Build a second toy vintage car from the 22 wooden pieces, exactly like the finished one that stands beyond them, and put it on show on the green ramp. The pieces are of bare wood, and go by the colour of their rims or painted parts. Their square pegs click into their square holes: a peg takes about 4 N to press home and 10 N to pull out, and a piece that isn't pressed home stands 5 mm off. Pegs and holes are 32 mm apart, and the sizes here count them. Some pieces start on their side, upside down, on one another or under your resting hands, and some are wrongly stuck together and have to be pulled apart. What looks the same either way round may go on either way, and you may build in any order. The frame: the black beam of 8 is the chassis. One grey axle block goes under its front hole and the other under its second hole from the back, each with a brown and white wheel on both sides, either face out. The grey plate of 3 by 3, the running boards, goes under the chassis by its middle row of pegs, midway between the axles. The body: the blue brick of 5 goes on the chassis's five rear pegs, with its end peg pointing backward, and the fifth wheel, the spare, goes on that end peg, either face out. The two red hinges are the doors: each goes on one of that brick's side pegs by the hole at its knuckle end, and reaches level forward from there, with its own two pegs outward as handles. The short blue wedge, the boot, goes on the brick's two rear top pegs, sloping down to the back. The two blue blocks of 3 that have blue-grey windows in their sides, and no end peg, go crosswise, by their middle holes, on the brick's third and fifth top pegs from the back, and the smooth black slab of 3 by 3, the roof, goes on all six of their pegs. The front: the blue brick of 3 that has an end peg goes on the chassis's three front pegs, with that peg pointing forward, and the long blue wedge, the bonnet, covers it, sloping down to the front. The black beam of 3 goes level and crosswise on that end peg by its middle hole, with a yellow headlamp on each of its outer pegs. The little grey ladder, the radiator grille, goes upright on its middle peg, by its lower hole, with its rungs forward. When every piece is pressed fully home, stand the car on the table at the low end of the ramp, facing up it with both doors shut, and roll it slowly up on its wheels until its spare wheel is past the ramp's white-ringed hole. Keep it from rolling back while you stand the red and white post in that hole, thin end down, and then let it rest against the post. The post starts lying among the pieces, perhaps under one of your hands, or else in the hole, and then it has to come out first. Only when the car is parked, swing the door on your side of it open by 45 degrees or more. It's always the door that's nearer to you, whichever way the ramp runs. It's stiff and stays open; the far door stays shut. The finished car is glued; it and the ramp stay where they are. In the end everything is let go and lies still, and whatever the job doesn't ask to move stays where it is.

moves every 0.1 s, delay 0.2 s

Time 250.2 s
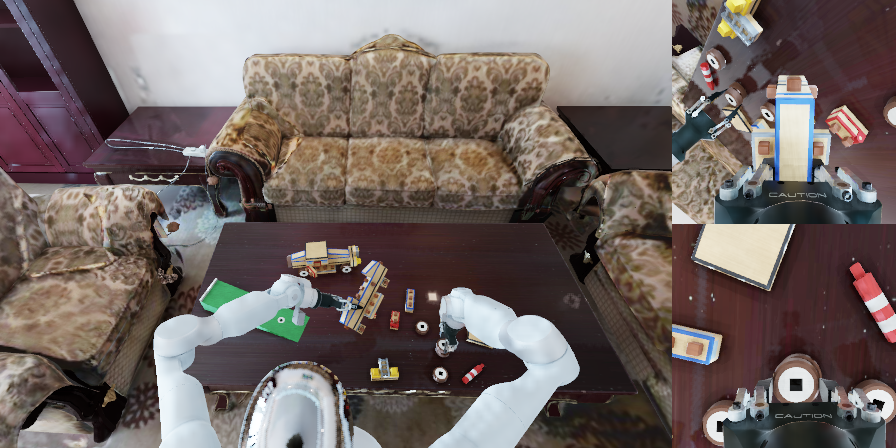C545 R592810391500600500502500400051e603674324 L515778417583554514451558565031e392705347

hold
R499489500
R499478500
R483475501505503505490
R467478500510506509490
R450480497513507513490e520490469
R438480498515507515490e520496466
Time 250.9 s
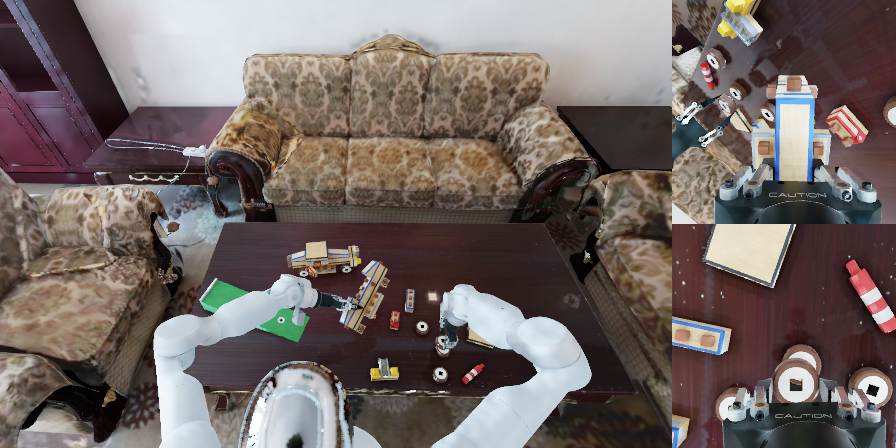C545 R588802392496600505499505400051e606670319 L515778417583554514451558565031e392705347

R437480496515507516490
R436481494515508517490
R436481495515508518490
R435481493514507518490
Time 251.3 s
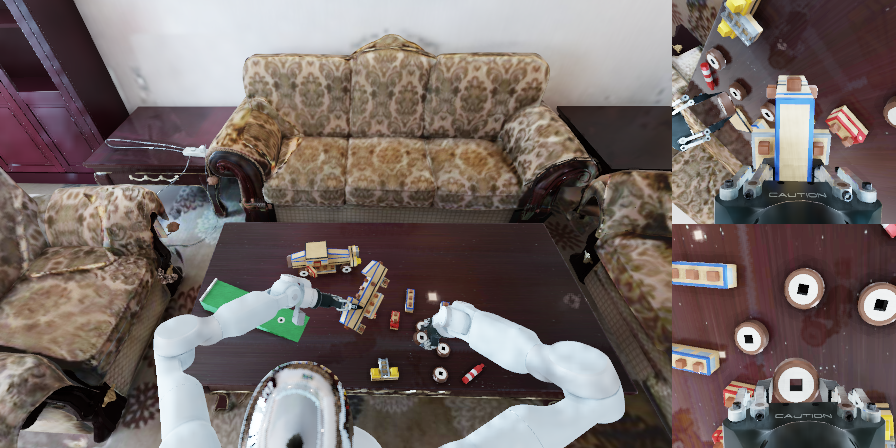C545 R565794393478593530483526405051e614670306 L515778417583554514451558565031e392705347

R437481494514506518490
R436481494514506519490
R444485493511506517490e502521498
R450488492509504515490e499521503
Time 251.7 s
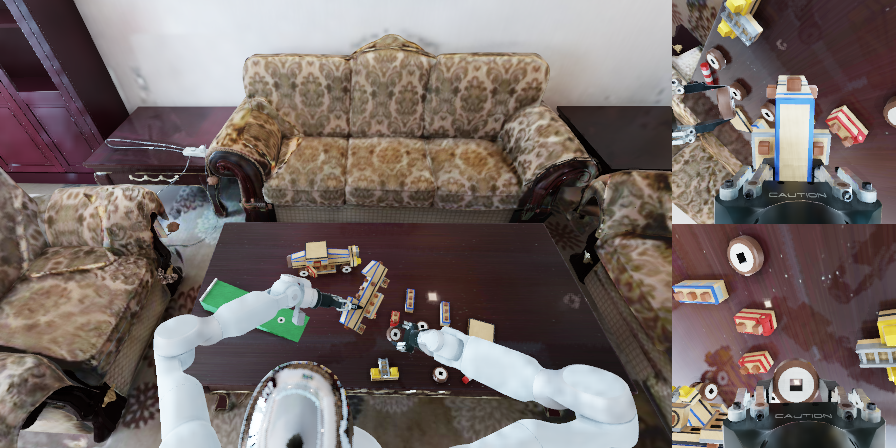C545 R540785393460575553464540416051e618676298 L515778417583554514451558565031e392705347

R464495499507503510490
R475503503503501506490
R484506508501501503490
R491509511
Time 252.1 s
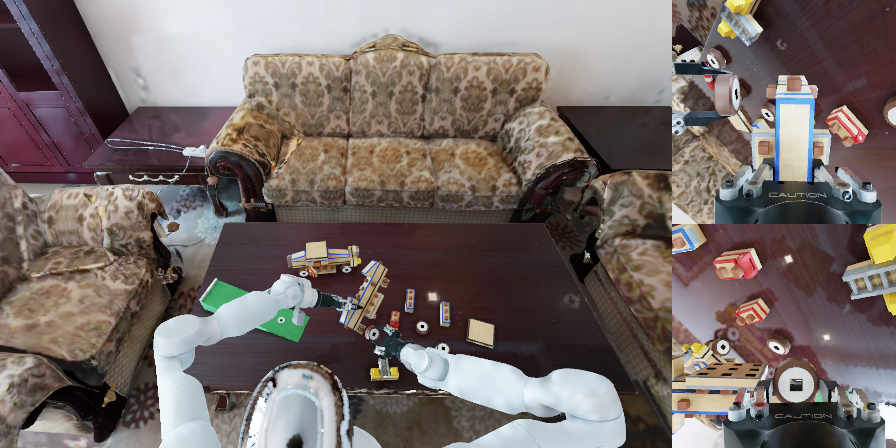C545 R522781392451559564451543424051e617683301 L515778417583554514451558565031e392705347

R495506507
R500502503
hold
hold
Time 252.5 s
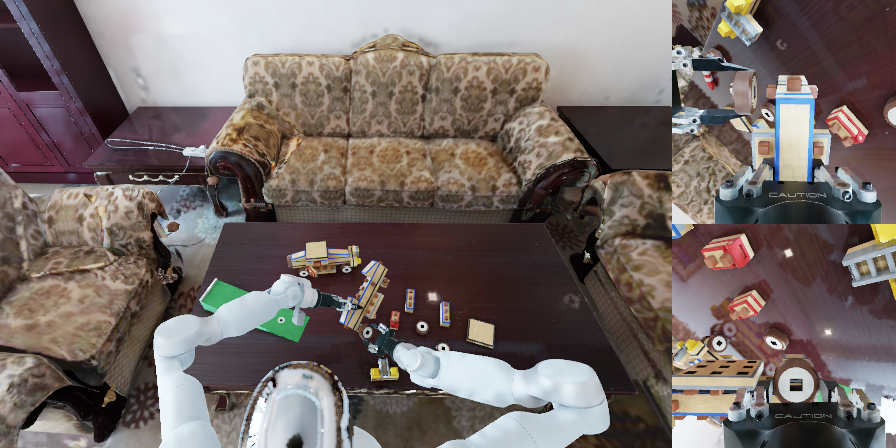C545 R518784395451558565450542424051e614685306 L515778417583554514451558565031e392705347

hold
R499501503
R498503504
R498503503
R499504502
R499504502
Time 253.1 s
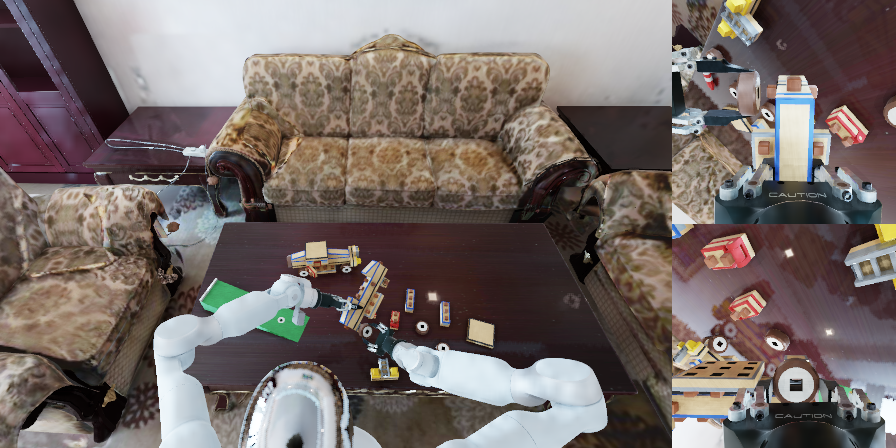C545 R518784396451558565450542425051e614686307 L515778417583554514451558565031e392705347

R500503501
hold
hold
hold
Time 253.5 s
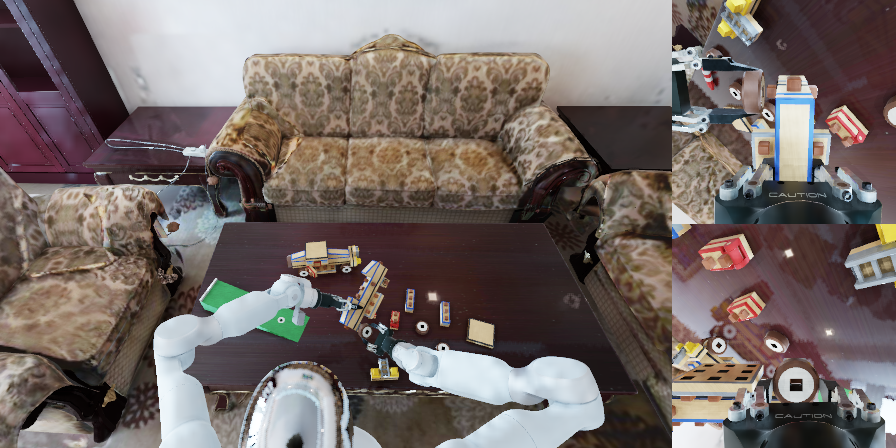C545 R518785397451558565450542425051e614686308 L515778417583554514451558565031e392705347

R499500500499499501490
R498500500
R498501502
R497501502
R498501503
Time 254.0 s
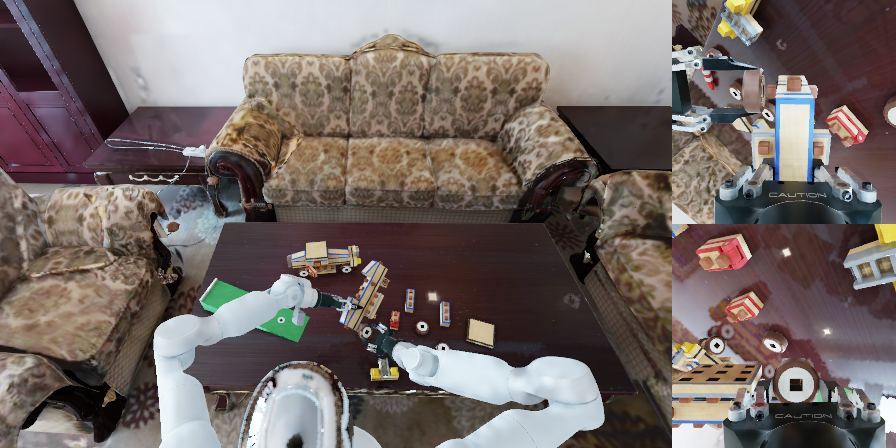C545 R517786397450558564450541424051e613686308 L515778417583554514451558565031e392705347

R498502502
R498502502
R498502502
R498501502
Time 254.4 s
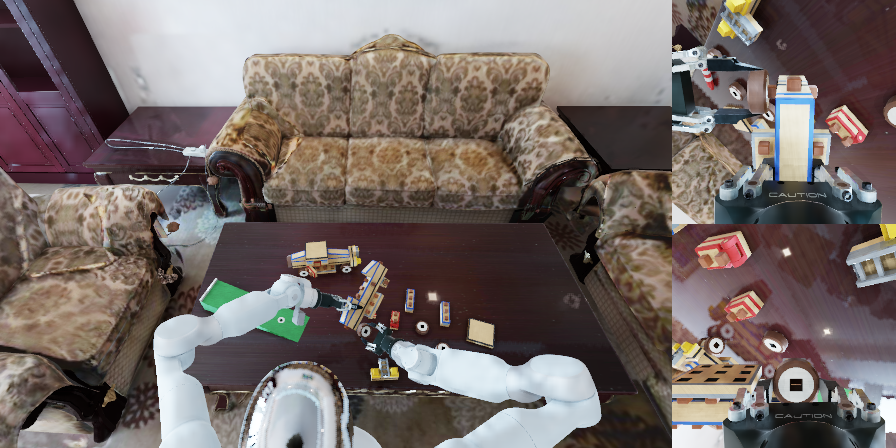C545 R517786398450558564450541424051e613687310 L515778417583554514451558565031e392705347

hold
hold
hold
R499500501 L502499498
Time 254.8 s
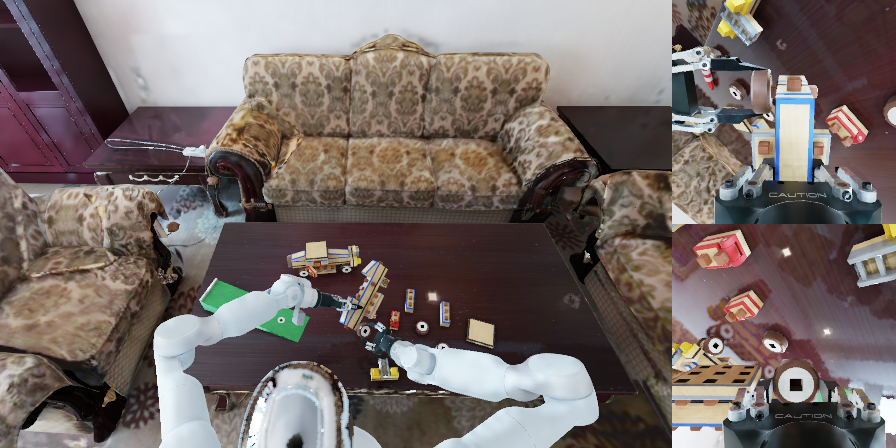C545 R516787398450558564450541424051e612687310 L515778417583554514451558565031e392705347

R498501501 L503498497500501499490
R498501502 L504497496
R498501502 L505497496
R498501502 L505496495499501499490
R497501502 L506495495e502494503
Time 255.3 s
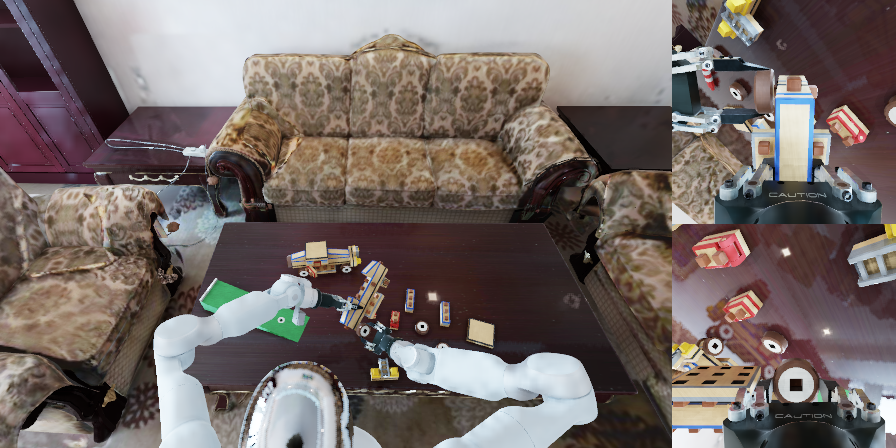C545 R516787399450558564450541424051e612687311 L515777416583554514451558565031e392705347

R498500501 L505496496e502494503
L506496495
L507496494
L507496494
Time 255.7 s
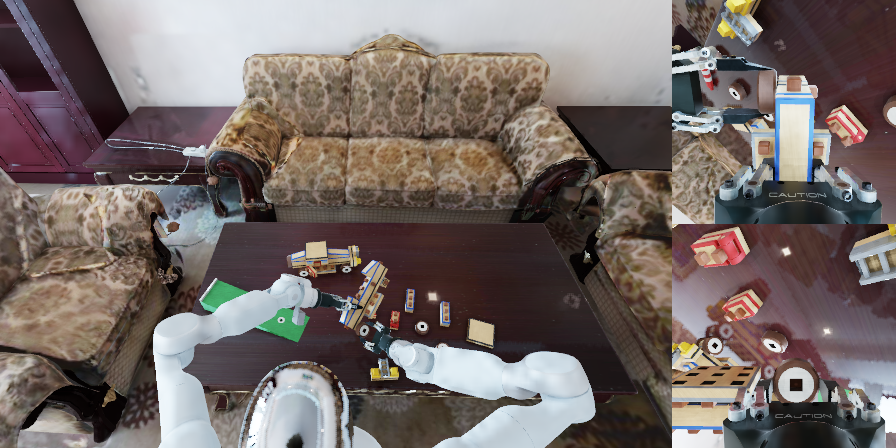C545 R515788399450558564450541424051e612688312 L515777417583554514450558565031e392704347

L507496495
L506496495
L506496494
L507496494
R499500500 L507496494499502498490
R499501501 L508495493499502497490
L508495493499502498490
L509495492499502498490
L509495492499502498490
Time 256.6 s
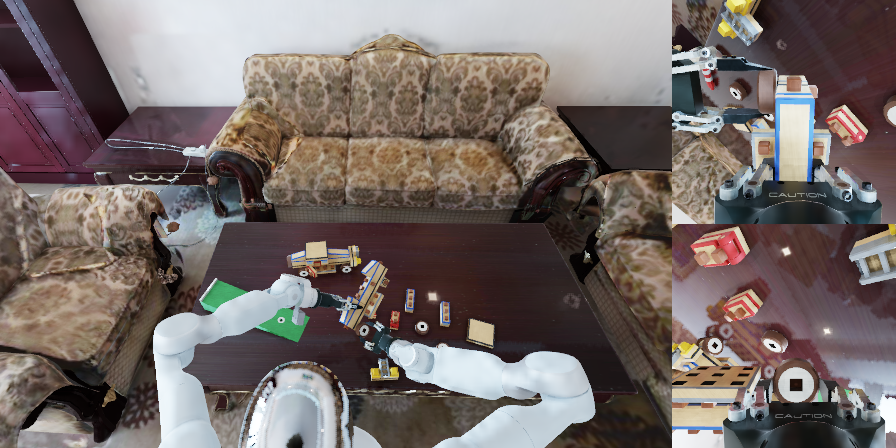C545 R515788399450558564450541424051e612688312 L515777417583554514451558565031e392704347

L509495493499502498490
L509495492499502498490
L509495492499502498490
L509495492499502498490
L509495492499502498490
L509495492499502498490
L509495492499502498490
L506496494
R500500500 L504498496500501499490
L504498497
R500500499 L503499497
R501499499 L501500499500500500490
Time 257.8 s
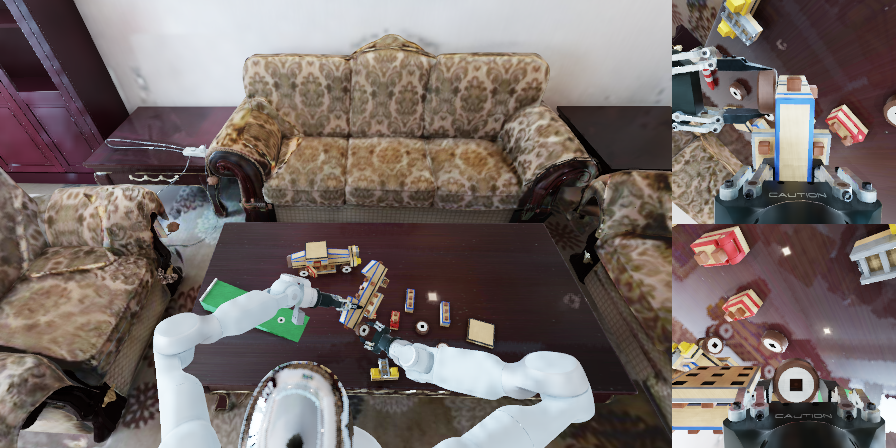C545 R515788399450558564450541424051e611688312 L515777417583554514451558565031e392704347

L500501500
R501499499 L499502501
L498502501e501494502
L498502500e501494502
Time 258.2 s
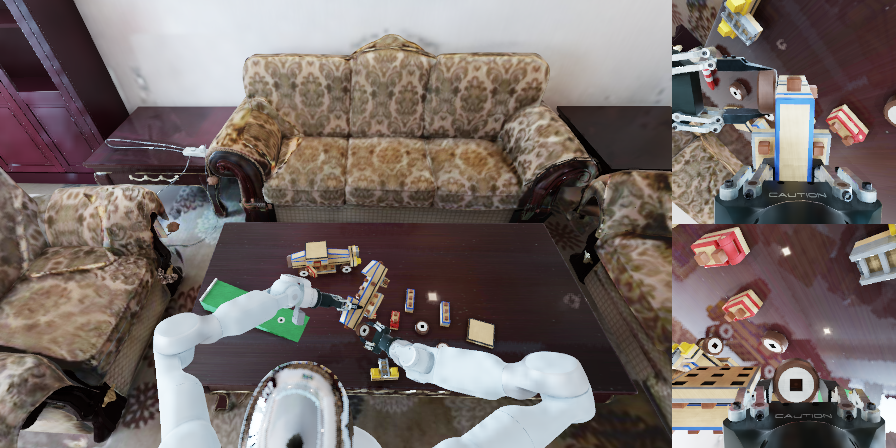C545 R515788399450558564450541424051e612688312 L515777417583554514451558565031e393704347

L498502500
L499502501
L499502501
L498502501
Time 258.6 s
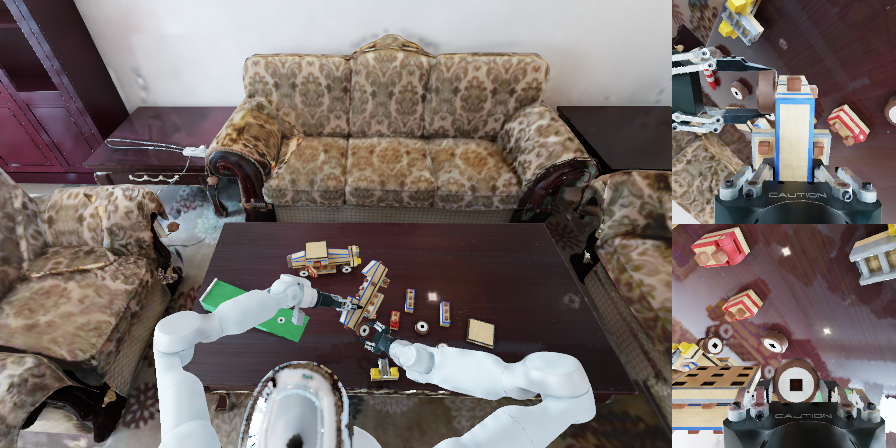C545 R515787399450558564450541424051e612688311 L515777416583553514452559565031e393702348

L498502501
L499501501
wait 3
R500500499 L498502501500499501490
L497502502
L497502501
R500500499 L497502502
L497501502
L497501502
L497502502
L497502502
L497501502
L497501502
L498501502
L498501502
R500500500 L499501501
R499499500 L500500500
R499500500500500500514
R499500500500500500513
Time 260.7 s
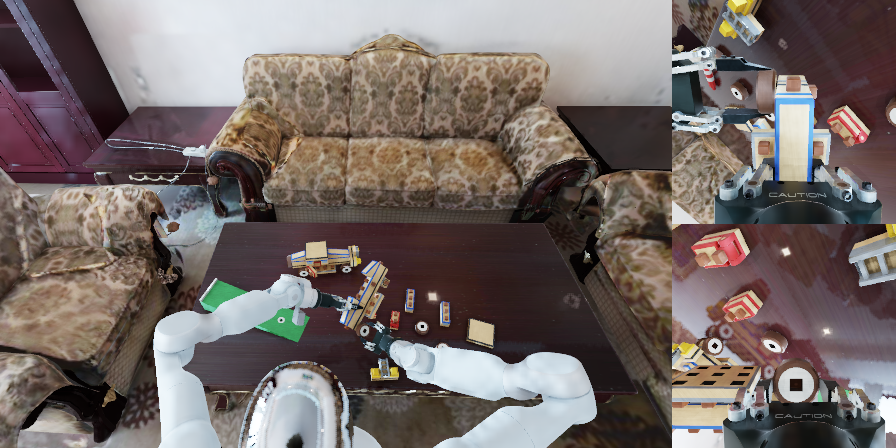C545 R516787399450558564450541424051e612687311 L515777416583554514451559565031e393702348

R499499500500500500511
L504496497
L506496496
L505497497
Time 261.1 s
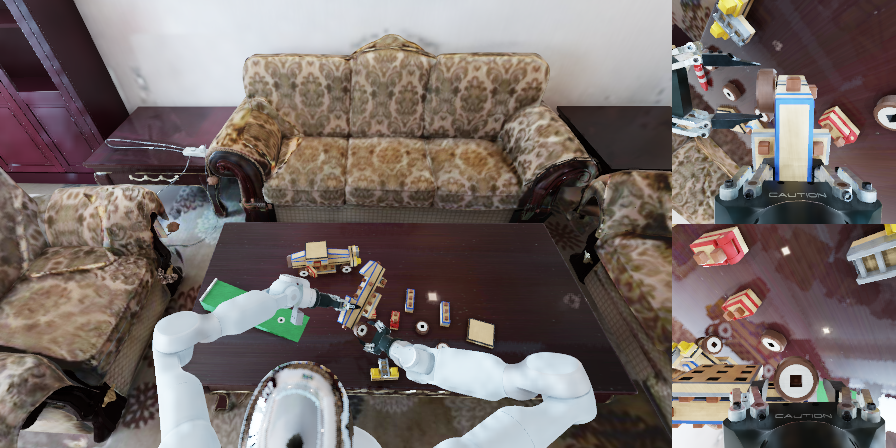C545 R515787398450558564450541424063e612687311 L513779418582555515449557564031e392702347

L503497498
R506494494 L502498499
R511488487
R515489479497498498518
